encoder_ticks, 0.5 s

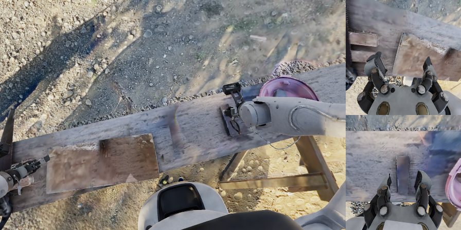R joints 35 -42 -71 -105 43 25 8, 425 -328 74, 37 1 -93, 2 -100 0, 65. L joints 129 35 -74 -89 -49 -16 -8, 385 530 118, 41 -10 -91, 18 -96 19, 102. Camera 228 -2 904, 28 -7 -96, -24 -97 0
2444,1566,1240,853,2541,2332,2140,65,3519,2444,1211,1037,1491,1862,1953,102

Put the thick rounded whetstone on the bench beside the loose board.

2543,1658,1187,881,2532,2334,2218,79,3519,2444,1211,1037,1491,1862,1953,102
